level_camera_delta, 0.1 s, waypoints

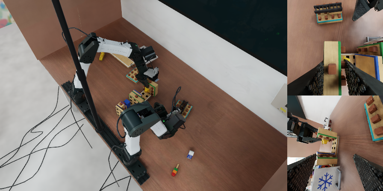R 94 983 611, -19 33 92, 43 87 -23, 90. L 38 954 778, 38 87 -33, -66 0 -75, 43. Camera 1070, 0 81 59, 100 0 0

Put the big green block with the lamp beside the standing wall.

R500500500500500499501 L500507497499500501457
